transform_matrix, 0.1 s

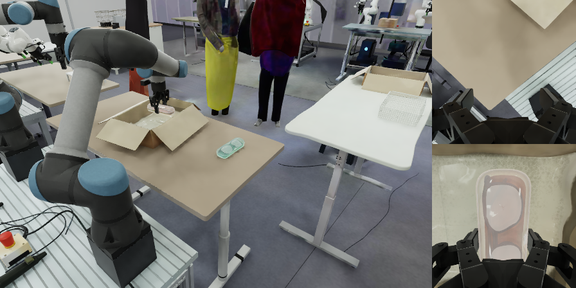R 599 62 84, 0 0 -100, 98 18 0, 58. L 328 413 314, 1 2 -100, -66 -75 -2, 85. Camera -257 -999 664, 67 53 -52, 62 -78 0
right matrix: -0.176 0.984 -0.005 0.599 0.984 0.176 -0.002 0.062 -0.001 -0.005 -1.000 0.084; gripper: 0.058
left matrix: 0.750 -0.662 0.013 0.328 -0.662 -0.750 0.017 0.413 -0.001 -0.022 -1.000 0.314; gripper: 0.085

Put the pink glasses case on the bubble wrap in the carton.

right matrix: -0.175 0.985 -0.007 0.598 0.985 0.175 -0.003 0.060 -0.002 -0.007 -1.000 0.059; gripper: 0.045
